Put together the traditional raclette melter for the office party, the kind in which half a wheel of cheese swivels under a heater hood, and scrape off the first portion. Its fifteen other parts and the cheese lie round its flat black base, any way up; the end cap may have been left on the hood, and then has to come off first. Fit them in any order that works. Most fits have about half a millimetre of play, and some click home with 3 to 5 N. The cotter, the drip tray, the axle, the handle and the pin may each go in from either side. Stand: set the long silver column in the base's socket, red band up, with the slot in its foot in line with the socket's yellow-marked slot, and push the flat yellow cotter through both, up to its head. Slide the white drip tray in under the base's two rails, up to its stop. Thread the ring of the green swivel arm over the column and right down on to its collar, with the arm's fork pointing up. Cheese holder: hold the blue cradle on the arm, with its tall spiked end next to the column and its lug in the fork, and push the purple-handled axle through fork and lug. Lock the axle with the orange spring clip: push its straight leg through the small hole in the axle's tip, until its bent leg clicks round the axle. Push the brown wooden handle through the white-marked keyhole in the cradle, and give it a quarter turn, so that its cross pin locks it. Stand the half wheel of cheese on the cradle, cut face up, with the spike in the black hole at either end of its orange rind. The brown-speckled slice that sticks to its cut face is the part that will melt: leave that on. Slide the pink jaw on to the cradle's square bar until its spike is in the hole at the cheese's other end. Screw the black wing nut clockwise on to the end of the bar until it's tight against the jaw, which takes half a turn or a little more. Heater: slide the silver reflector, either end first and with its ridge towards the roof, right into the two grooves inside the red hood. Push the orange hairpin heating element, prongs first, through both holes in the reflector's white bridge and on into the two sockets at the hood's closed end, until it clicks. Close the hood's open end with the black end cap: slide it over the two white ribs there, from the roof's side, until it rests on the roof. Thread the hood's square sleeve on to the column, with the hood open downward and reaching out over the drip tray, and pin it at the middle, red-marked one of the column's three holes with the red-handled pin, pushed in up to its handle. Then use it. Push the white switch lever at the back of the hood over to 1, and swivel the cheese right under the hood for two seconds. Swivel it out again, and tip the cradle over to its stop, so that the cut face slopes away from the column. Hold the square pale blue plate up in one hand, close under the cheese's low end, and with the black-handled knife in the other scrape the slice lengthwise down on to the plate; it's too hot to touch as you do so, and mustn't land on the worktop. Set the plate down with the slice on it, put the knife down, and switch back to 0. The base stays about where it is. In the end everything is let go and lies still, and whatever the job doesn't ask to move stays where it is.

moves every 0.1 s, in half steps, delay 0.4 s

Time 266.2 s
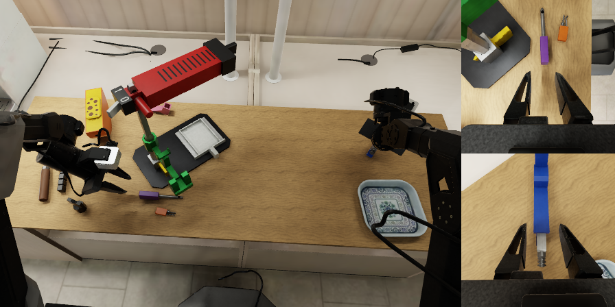C559 R603672371539578550579500438041 L438673335562579496493501400031

L510512497
L506508498
L504502498
hold
hold
